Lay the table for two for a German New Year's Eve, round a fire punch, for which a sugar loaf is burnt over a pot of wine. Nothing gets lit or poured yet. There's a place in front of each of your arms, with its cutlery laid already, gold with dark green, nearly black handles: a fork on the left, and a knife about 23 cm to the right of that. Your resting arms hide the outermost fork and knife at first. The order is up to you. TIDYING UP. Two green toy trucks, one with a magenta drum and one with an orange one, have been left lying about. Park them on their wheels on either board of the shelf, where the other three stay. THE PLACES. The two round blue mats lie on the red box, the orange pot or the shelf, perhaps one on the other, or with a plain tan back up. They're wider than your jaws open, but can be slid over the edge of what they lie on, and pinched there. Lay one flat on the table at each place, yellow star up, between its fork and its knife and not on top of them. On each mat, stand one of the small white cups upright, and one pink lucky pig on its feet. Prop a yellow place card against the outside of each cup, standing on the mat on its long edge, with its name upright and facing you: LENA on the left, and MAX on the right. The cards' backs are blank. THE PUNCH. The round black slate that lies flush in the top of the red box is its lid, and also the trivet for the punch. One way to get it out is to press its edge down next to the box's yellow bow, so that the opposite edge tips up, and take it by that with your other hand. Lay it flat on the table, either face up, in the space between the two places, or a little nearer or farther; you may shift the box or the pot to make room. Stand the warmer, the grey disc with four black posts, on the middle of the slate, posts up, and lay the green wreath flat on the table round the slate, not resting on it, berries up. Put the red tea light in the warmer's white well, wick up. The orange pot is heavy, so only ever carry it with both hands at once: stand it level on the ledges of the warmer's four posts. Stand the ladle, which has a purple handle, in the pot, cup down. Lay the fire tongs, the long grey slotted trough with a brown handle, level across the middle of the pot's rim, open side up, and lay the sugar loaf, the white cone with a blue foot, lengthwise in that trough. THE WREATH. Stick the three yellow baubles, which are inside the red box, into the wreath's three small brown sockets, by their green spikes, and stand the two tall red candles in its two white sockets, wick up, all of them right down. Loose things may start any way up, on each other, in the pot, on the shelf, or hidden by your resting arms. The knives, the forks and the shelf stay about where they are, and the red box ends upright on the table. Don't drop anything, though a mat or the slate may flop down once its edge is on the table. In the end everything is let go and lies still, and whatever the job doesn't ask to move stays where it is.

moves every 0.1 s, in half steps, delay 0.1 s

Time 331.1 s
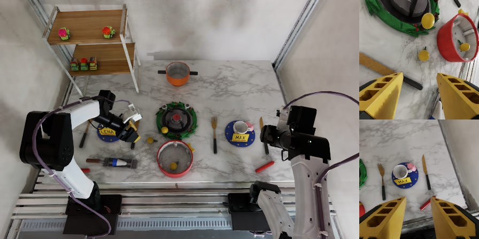C560 R585669330512584553597500478042 L456701346565576495538462416057

L516500496573568471500
L528510497555550476500
L538516505539532480500
L536510506526518482500
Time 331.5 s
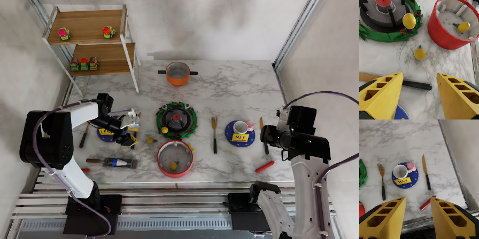C560 R585669330512584553597500478042 L456703345569572494509483402057

L529502506519510485500
L525494507515506485500
L524492505510504486500
L522492502508504488500
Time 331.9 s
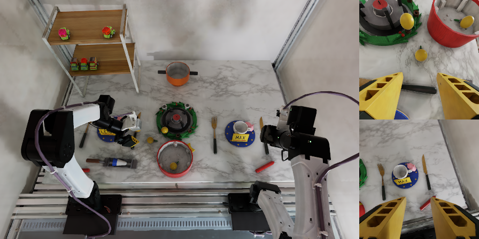C560 R585669330512584553597500478042 L457705345570571495505489401057

L522492502508504488500
L518492501507502490500
L512494501506502493500
L507494504
